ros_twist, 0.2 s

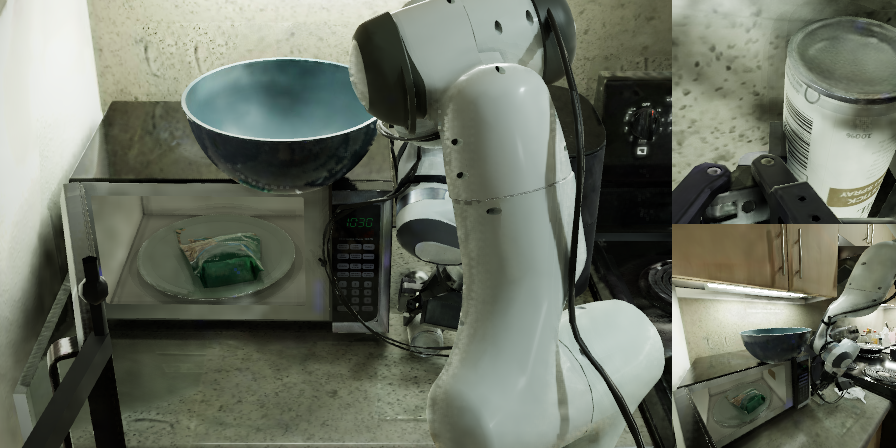R 524 31 31, 43 25 -87, 1 96 28, 52. Camera -675 237 928, 86 -5 -51, -5 -100 0

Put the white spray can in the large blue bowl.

twist: {linear: {x: -0.001, y: 0.000, z: 0.000}, angular: {x: -0.01, y: 0.01, z: -0.02}}
gripper: {position: 0.012}
